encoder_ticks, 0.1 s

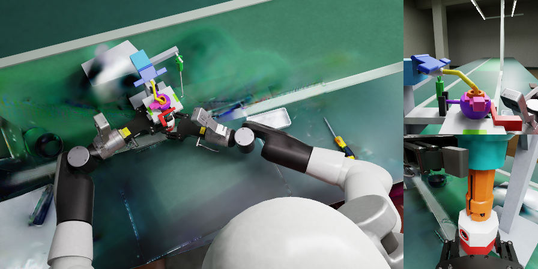R joints 18 35 -45 -85 36 -4 5, 522 -47 83, 73 65 -19, 67 -75 1, 51. L joints -59 21 73 -46 -63 -18 -63, 522 -39 203, 7 -100 0, -100 -7 -1, 56. Camera 153 50 1059, 28 -17 -95, -52 -86 0
2254,2451,1533,1078,2457,2004,2109,51,1382,2286,2878,1523,1327,1841,1330,56

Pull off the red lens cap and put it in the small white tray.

2252,2443,1526,1100,2452,1999,2112,10,1382,2286,2878,1523,1327,1841,1330,57
